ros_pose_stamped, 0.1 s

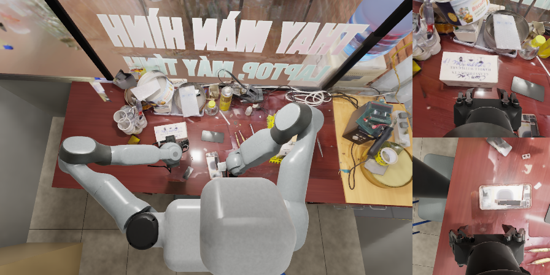R 252 -101 60, 0 1 -100, 98 18 0, 89. L 412 171 127, 47 -1 -88, 19 -98 11, 60. Camera 64 28 1342, 29 0 -96, 0 -100 0
right_pose: {position: {x: 0.2524, y: -0.1011, z: 0.0600}, orientation: {x: -0.639, y: -0.769, z: -0.001, w: 0.003}}
right_gripper: {position: 0.0885}
left_pose: {position: {x: 0.4121, y: 0.1713, z: 0.1269}, orientation: {x: 0.965, y: 0.107, z: 0.238, w: 0.033}}
left_gripper: {position: 0.0601}

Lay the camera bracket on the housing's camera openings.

right_pose: {position: {x: 0.2537, y: -0.1364, z: 0.0726}, orientation: {x: -0.644, y: -0.765, z: -0.001, w: 0.004}}
right_gripper: {position: 0.0889}
left_pose: {position: {x: 0.3904, y: 0.1540, z: 0.1198}, orientation: {x: 0.974, y: 0.118, z: 0.190, w: 0.032}}
